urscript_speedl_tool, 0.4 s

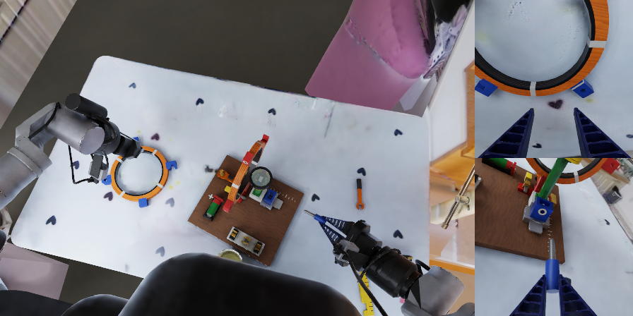R 230 827 146, -64 44 64, 42 -50 76, 15. L -305 840 368, 13 97 22, -87 1 49, 46. Camera 915, 0 93 37, 100 0 0

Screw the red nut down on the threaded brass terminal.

speedl(in_tool([0.000, 0.000, 0.000, 0.00, 0.00, 0.00]), a=5) # right
rq_move(255) # right
speedl(in_tool([0.023, 0.120, -0.003, -0.19, -0.01, -0.71]), a=5) # left
rq_move(140) # left
